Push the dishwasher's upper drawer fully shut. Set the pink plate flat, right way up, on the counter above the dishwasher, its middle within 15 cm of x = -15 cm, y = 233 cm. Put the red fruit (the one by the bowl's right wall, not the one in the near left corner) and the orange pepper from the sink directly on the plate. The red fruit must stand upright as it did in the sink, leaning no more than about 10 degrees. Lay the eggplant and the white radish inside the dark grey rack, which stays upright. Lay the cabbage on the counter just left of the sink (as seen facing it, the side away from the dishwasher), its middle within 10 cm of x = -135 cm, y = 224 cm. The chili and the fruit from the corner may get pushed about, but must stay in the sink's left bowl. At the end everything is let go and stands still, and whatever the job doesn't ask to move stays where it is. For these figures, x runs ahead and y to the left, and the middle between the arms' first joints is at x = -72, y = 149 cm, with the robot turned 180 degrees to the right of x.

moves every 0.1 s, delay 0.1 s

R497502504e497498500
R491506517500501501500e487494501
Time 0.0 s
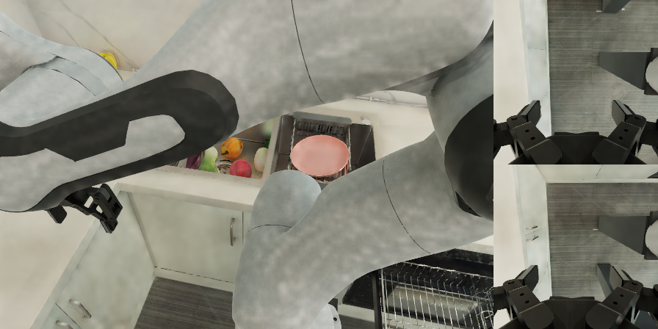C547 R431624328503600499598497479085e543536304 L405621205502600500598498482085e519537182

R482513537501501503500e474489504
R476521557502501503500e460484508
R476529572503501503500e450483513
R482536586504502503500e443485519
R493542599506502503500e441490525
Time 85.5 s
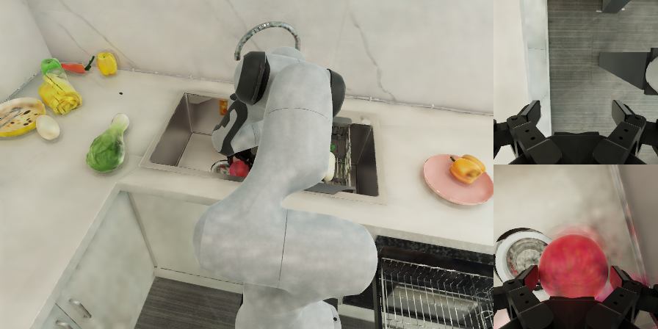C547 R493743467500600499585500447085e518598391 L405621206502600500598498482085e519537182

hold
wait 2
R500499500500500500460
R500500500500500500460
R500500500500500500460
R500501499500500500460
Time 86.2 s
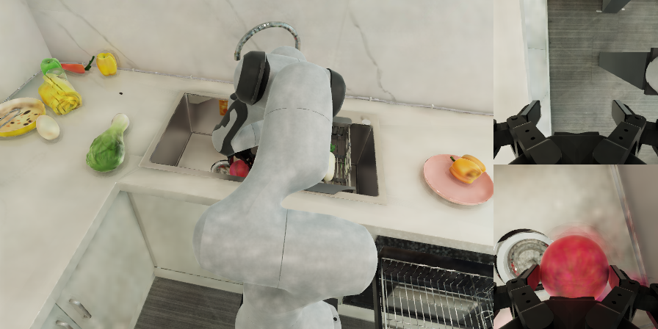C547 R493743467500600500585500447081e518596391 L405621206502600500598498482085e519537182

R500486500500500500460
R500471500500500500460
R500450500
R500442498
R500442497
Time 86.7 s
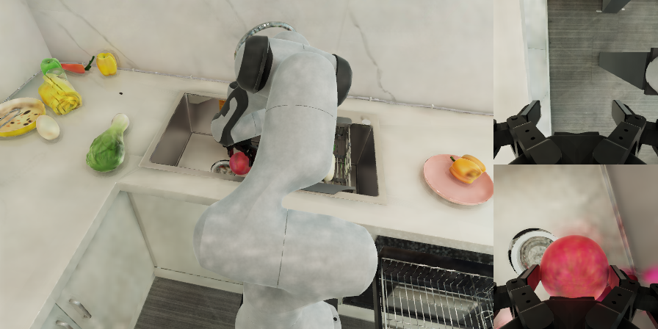C547 R493726468500600500585500447081e519585388 L405621206502600500598498482085e519537182

R500445497
R501445497
R503444497
R511446495
R518449493
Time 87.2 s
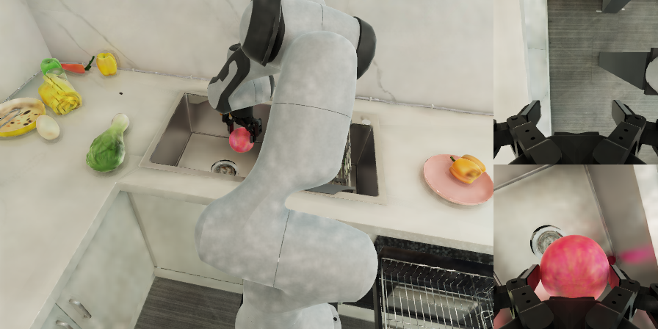C547 R494700468500600500585500447081e521566379 L405621206502600500598498482085e519537182

R524457491
R525463491
R513481494
R502495497
R495503499
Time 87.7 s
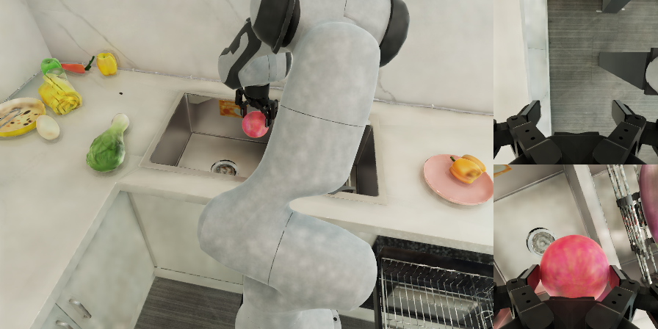C547 R504682464500600500585500447081e525554368 L405621206502600500598498482085e519537182

R498500501
R501497502
R500498501
hold
hold
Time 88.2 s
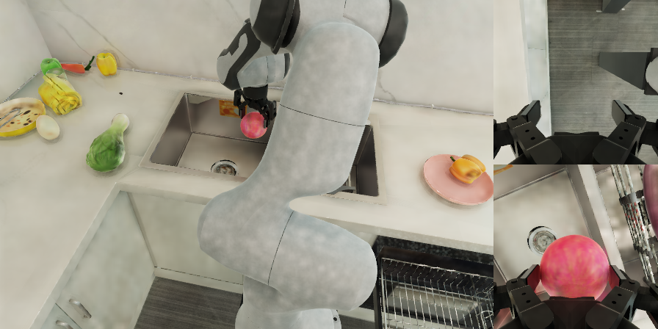C547 R503683464500600500585500447081e526555368 L405621206502600500598498482085e519537182

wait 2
R517500503500503500490e505501499
R565500508500513500490e519503498
R630501508499525500490e537506494
R682502494499533501490e552510489
R611503492499519501490e533509494
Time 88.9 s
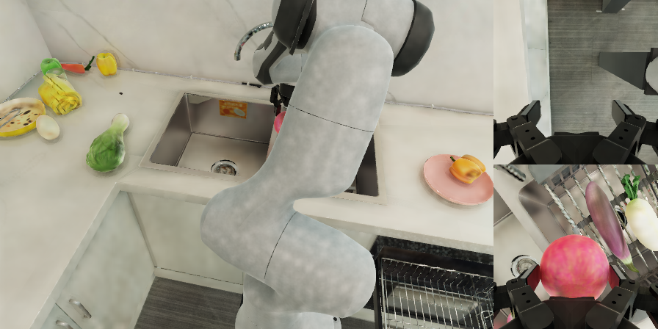C547 R553682463500600499561499421081e537556364 L405621206502600500598498482085e519537182

R614502475500520500490e532508489
R643498449500534500490e537508481
R634497451500523500490e536507481
R624500434501519501490e538509476
R592499437500526500490e525508482
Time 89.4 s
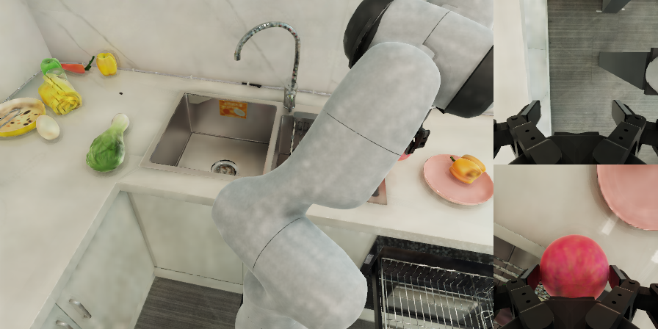C547 R615682439499600499526500404081e557559354 L405621206502600500598498482085e519537182

R583494444500517498490e520505483
R571497438500512500490e522505479
R527502476500510500490e508504494
R520499484500505499490e504503498
R509499492
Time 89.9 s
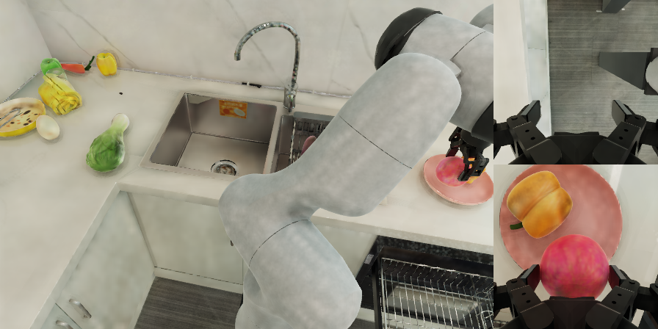C547 R648680412500600499498499400081e565562347 L405621206502600500598498482085e519537182

R495501506
R496501505
R503500498
R503500498
R498500503
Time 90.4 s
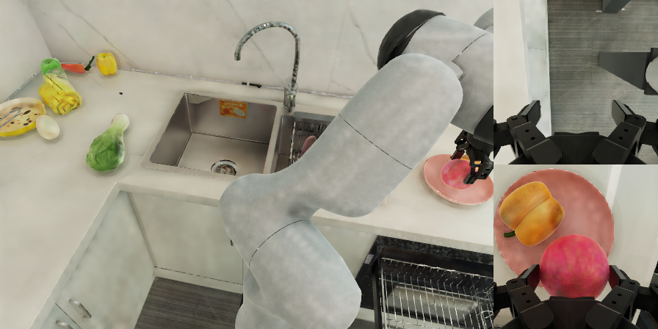C547 R649680411500600500498500400081e565562347 L405621206502600500598498482085e519537182

R498501503
hold
R502501498
hold
hold
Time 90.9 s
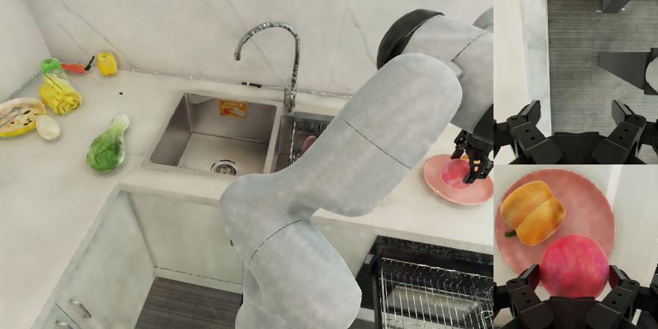C547 R648680411500600500498500400081e565563347 L405621206502600500598498482085e519537182

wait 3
R501508500
R502515500
R503517500
R503512500
R502506500
R502506500
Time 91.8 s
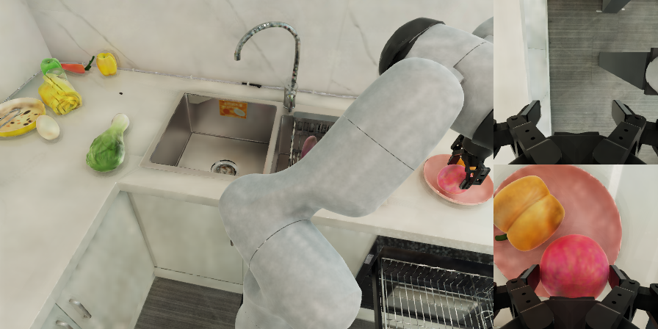C547 R649687411500600500498500400081e567566348 L405621206502600500598498482085e519537182

R502508500
R502508500
R502506499
R502505499
R501503500
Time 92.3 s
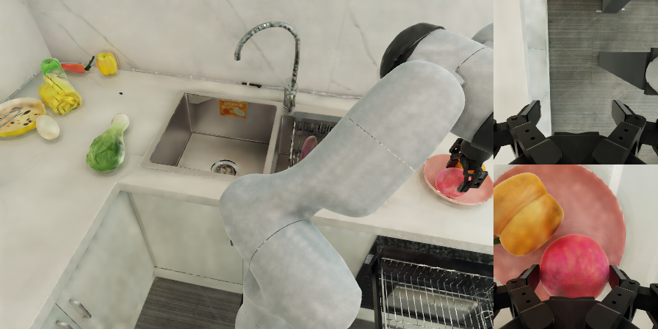C547 R650690411500600500498500400081e568568349 L405621206502600500598498482085e519537182

hold
hold
hold
R500500499500500500514
hold
hold
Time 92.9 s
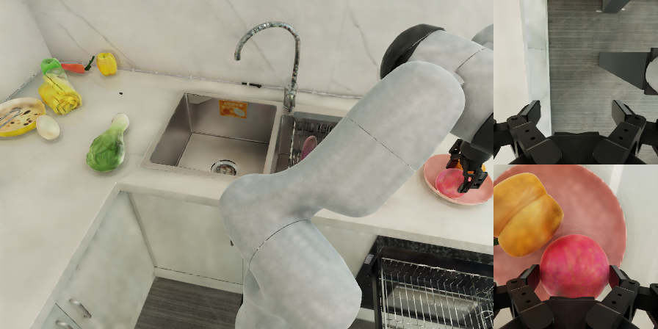C547 R650691411500600500498500400084e568568349 L405621206502600500598498482085e519537182

hold
R500489500
R500478500
R499462497
R497456495
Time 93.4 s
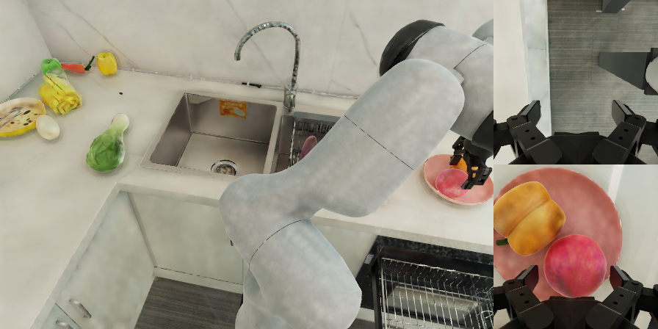C547 R650682411501600500498500400085e566564347 L405621206502600500598498482085e519537182

R496458486
R496463479
R496470477
R496473480
R496486491
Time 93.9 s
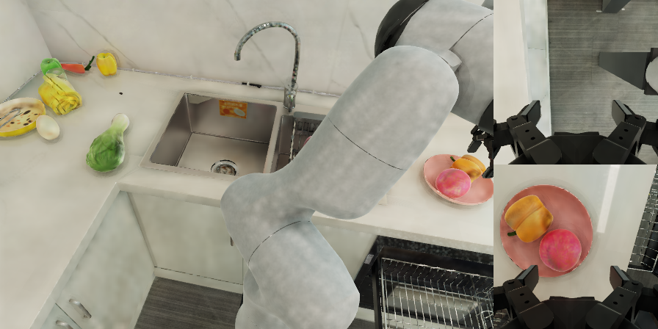C547 R650664403501600500498500400085e560553341 L405621206502600500598498482085e519537182

R497497497
R498503502
R500502501
hold
hold
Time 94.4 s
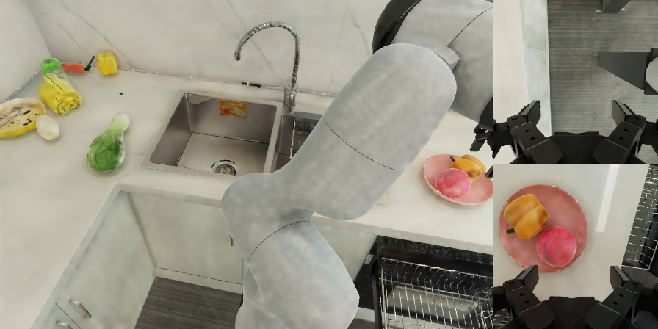C547 R649662401500600500498500400085e559551339 L405621206502600500598498482085e519537182

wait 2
R501503496500502501500e502501500
R505513485502508503500e506503497
R510527467504515506500e511506494
R516540450506521507500e516510490
R518547437506527507500e519512487
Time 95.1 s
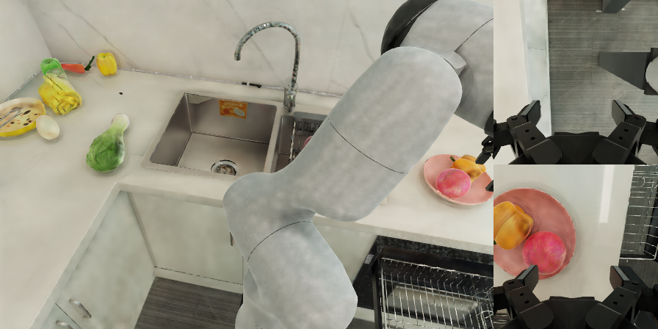C547 R651670391494600504480503402085e562553337 L405621206502600500598498482085e519537182

R516551426506533507500e520513484
R513553413506537507500e520514482
R509554402505540505500e520515480
R502553395503541504500e519516478
R493549393501542503500e517515477
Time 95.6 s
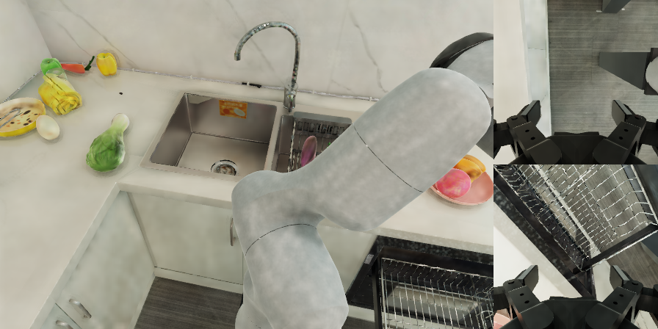C547 R656698344490597521421505438085e573561327 L405621206502600500598498482085e519537182

R485544393499541502500e515515477
R477537398497537502500e513514478
R471531410496533502500e510512481
R472523426495527501500e507510485
R476515446495520501500e505507490
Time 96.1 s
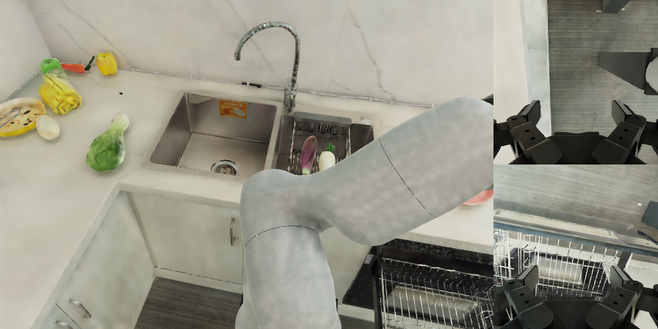C547 R644719290501598521400500505085e580568314 L405621206502600500598498482085e519537182

R486507471497511500500e502503495
R496502491499504500500e501501500
hold
hold
hold
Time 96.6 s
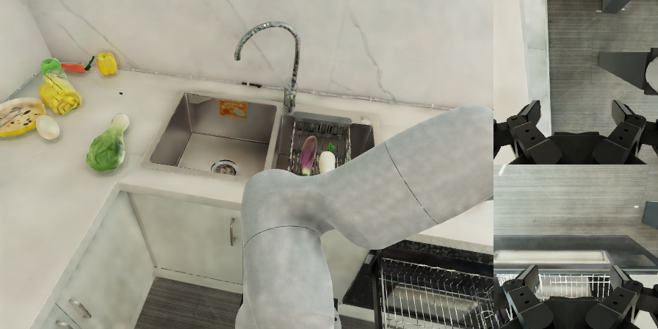C547 R638722279503598517402500520085e581570311 L405621206502600500598498482085e519537182

hold
hold
hold
hold
hold
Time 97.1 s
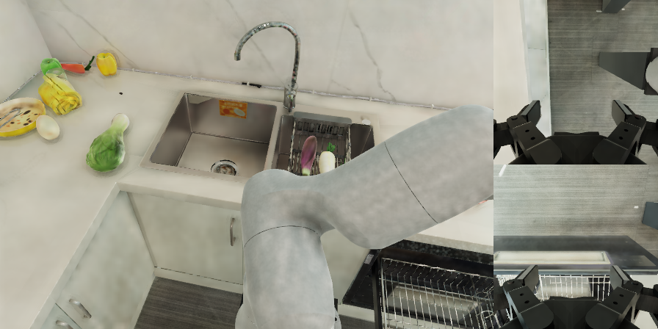C547 R638722279503598517402499520085e582571312 L405621206502600500598498482085e519537182

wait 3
R501512502500500500460
R501524504500500500460
R501535505500500500460
R502535503500500499460e514532513
R503531503500500499460e512532517
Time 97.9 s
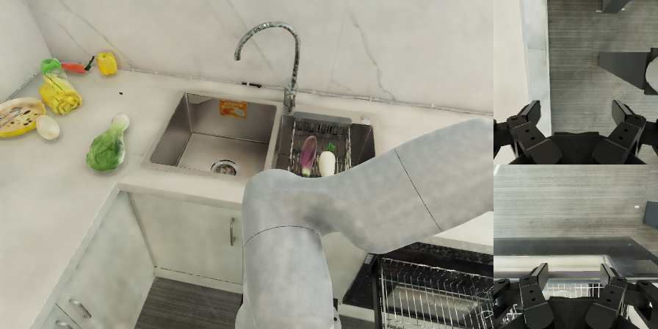C547 R638733280502598517402499520058e585578312 L405621206502600500598498482085e519537182

R504531505500499499460
R503525512500499500460
R504518513500500499467e503519515
R505506515500500499476e500510524
R504501517499500499486
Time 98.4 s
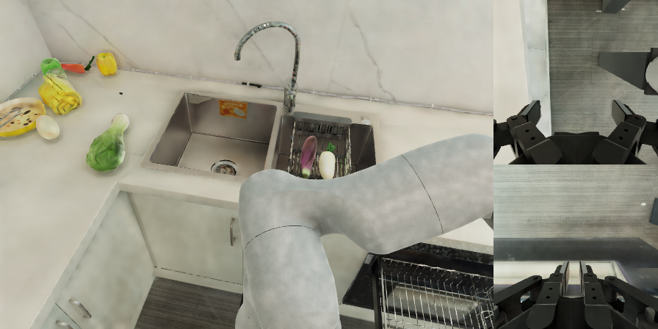C547 R639746285503598518402499520009e589590318 L405621206502600500598498482085e519537182

R502499512
R501499506
R501499511502500500500e497504516
R503499519503500500500e496504521
R505499529505500499499
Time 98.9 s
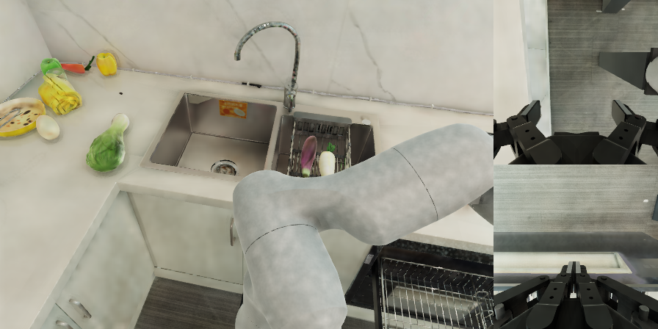C547 R641746291503598517402500520002e588592326 L405621206502600500598498482085e519537182

R506499534506500499499
R506500534508500499499
R505500532508500499499e498501508
R506500534508501498499e497502511
R506500537507500498499
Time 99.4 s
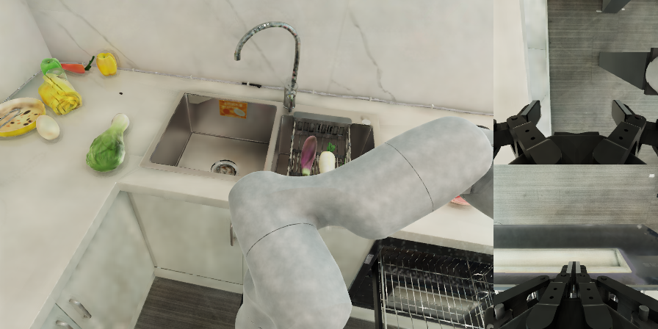C547 R644746306505596528402500520002e587593331 L405621206502600500598498482085e519537182

R507500538507500499499
R506500536508500499499
R506500534508500499499
R506501533507500498499
R506501535507500498499e498504508
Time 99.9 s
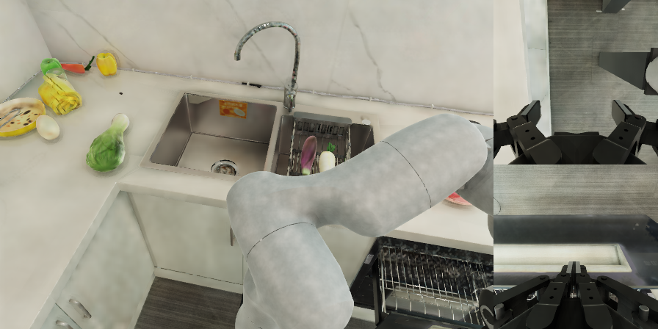C547 R647746324508592539402500520002e586594335 L405621206502600500598498482085e519537182

R507501537507500499499e498506509
R507501536507500499499
R506501535507500499499
R506501534508500498499
R506501534507500499499
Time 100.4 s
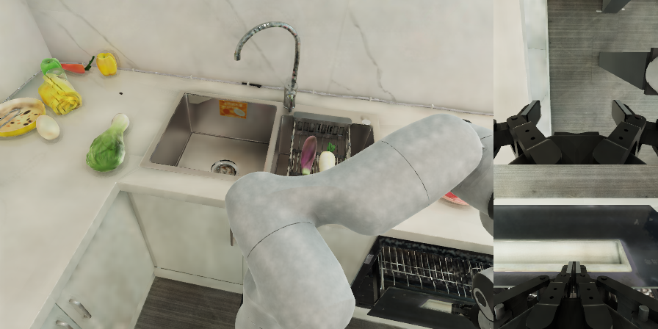C547 R651747342510586550402500520002e586596338 L405621206502600500598498482085e519537182

R507501535507501499499
R507501536507501499499
R507501535507500498499
R506501533507500498499
R504501520505500499499
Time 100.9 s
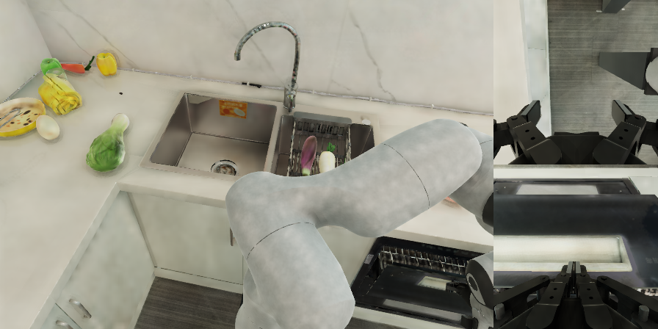C547 R654747360512579560402500520002e586600339 L405621206502600500598498482085e519537182

R504501516504500499499e499507506
R504501515503500500499e498506506
R504500518503500499499
R503500516
R502500512
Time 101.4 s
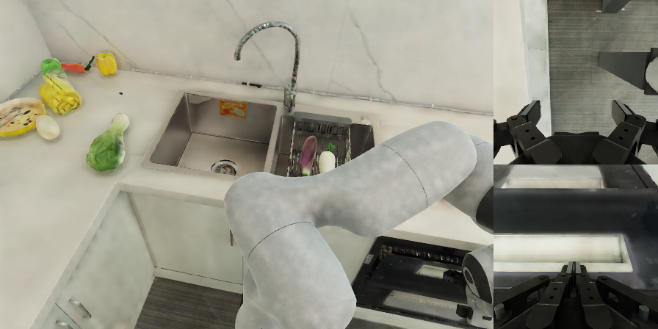C547 R656747369513575565402500519002e586603341 L405621206502600500598498482085e519537182

R502500508
R503500508
R502500507
R502500507
R502500507
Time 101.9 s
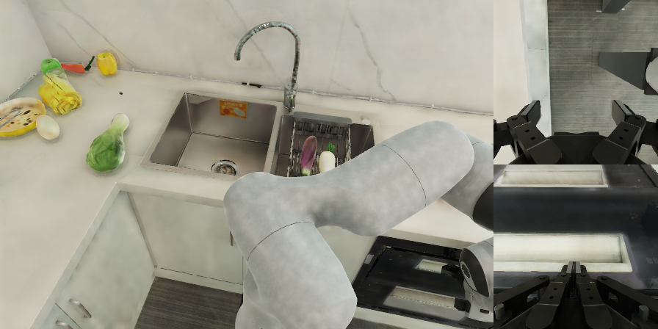C547 R657747372513575565402500519002e585604342 L405621206502600500598498482085e519537182

R503500509
R503500509
R502500506
R501500502
hold
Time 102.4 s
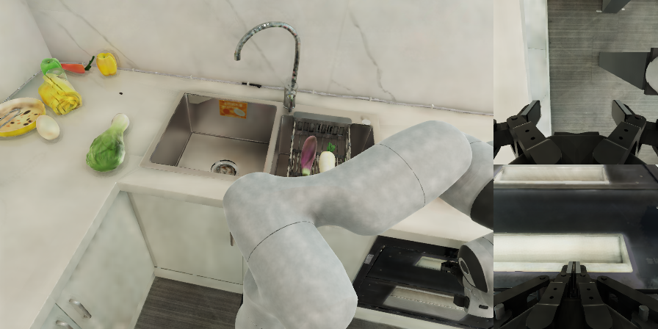C547 R657748375513575565402500519002e585604343 L405621206502600500598498482085e519537182

hold
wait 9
R500493495500500500540
R499486489500500500540
R496475479500500500540
R493470472500500500540
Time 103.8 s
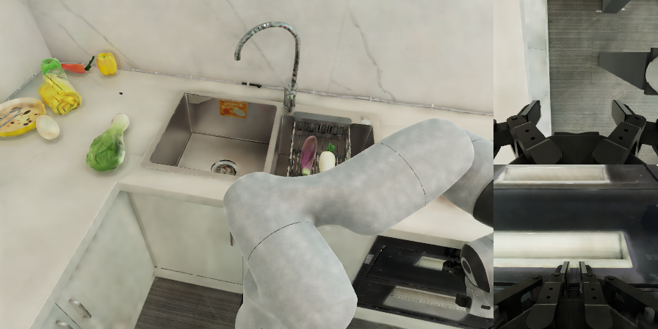C547 R658743371514575565402500520022e585600342 L405621206502600500598498482085e519537182

R492472473501500501540
R493476478500499501540
R495488488500499501540
R496497495500499500535
R497502499500500500526
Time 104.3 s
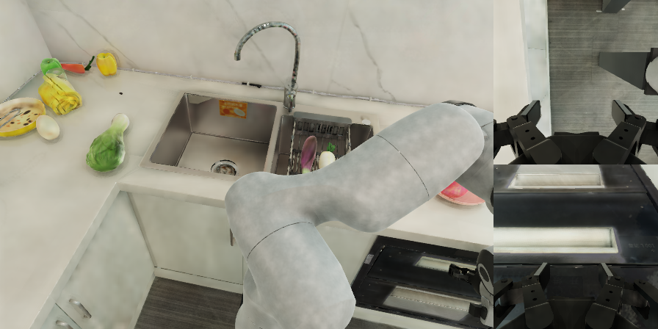C547 R656733363513574566402500520064e584589338 L405621206502600500598498482085e519537182

R498501497499500500517
R499499497499500500508
R499499498
R499500498
hold
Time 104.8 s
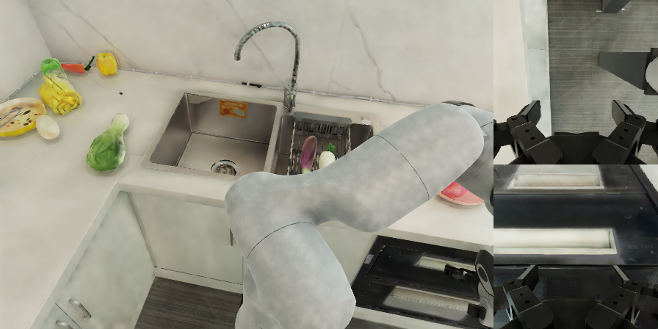C547 R655734363513574565402500520085e584590339 L405621206502600500598498482085e519537182

hold
hold
hold
hold
hold
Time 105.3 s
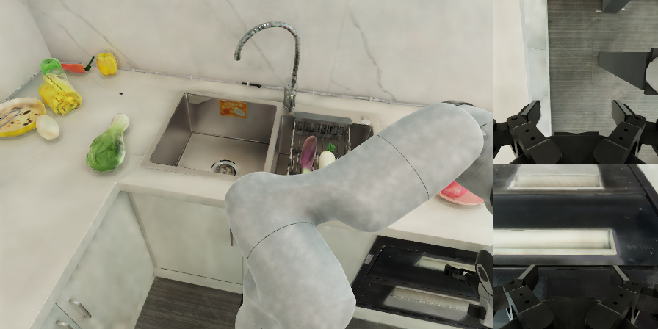C547 R655734363513575565402500520085e584590339 L405621206502600500598498482085e519537182

hold
hold
hold
hold
hold
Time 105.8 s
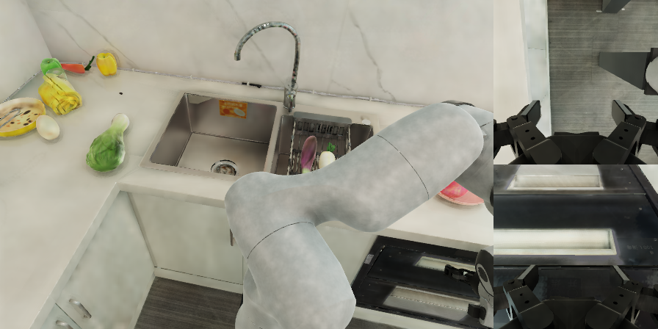C547 R655734363513575565402500520085e584590339 L405621206502600500598498482085e519537182

hold
hold
hold
hold
hold
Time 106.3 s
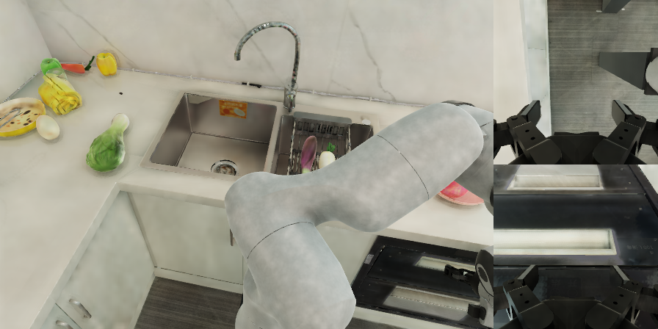C547 R655734363513575565402500520085e584590339 L405621206502600500598498482085e519537182

done
